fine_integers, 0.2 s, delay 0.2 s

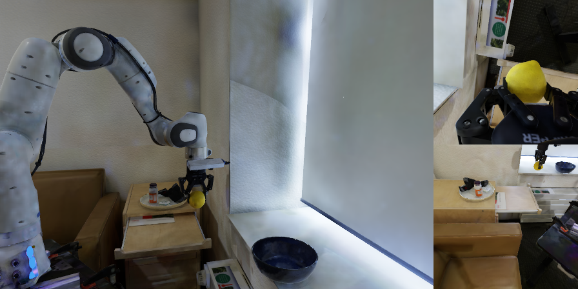R 558 -151 286, 1 -1 -100, -87 49 -1, 62. Camera -202 -839 644, 78 61 -13, 61 -79 2
55804,-15087,28613,-15814,27105,-166,6232

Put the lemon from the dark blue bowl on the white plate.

56160,-8888,29536,-16168,26639,-840,2227
